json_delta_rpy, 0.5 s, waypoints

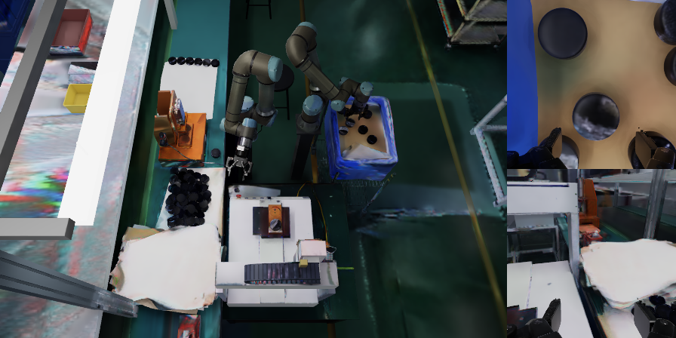R 521 -248 266, 91 -25 -34, -26 -97 0, 73. L 7 488 72, 0 0 -100, 0 100 0, 75. Camera 1319 -154 1963, -45 0 -89, 0 100 0

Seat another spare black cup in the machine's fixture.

{"right": {"position": {"x": 0.0, "y": -0.1, "z": 0.1}, "rotation": {"roll": 0.0, "pitch": 0.0, "yaw": 0.1}}, "left": {"position": {"x": -11.4, "y": -1.1, "z": -52.2}, "rotation": {"roll": 0.1, "pitch": -0.1, "yaw": 0.0}, "grip": 0.84}}
